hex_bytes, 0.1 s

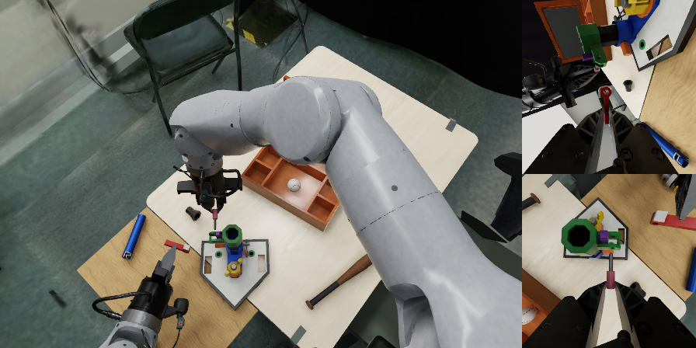R -109 795 331, 2 97 -26, -100 1 -5, 11. L -200 784 232, 20 25 95, -30 94 -19, 6. Camera 902, 0 88 47, 100 0 0

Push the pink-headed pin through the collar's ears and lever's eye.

800800800800800800FFF8347D082588E77B79CFFF
